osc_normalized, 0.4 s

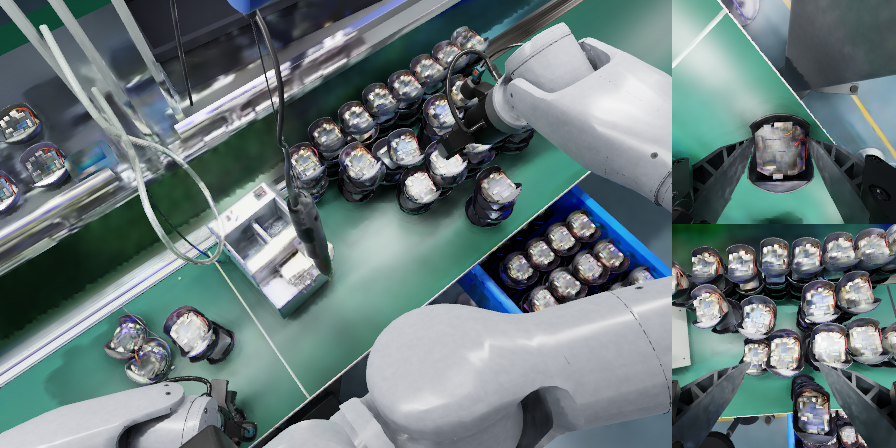R 259 -550 200, 31 -3 -95, -9 -100 0, 78. L 146 57 17, -3 -3 -100, -77 64 0, 59. Camera 45 -114 841, 32 -24 -92, -61 -79 -1

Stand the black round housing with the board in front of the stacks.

[0.000, 0.000, 0.000, 0.000, 0.000, 0.000, -0.91, -0.014, -0.007, -0.002, -0.087, 0.069, -0.013, -0.76]
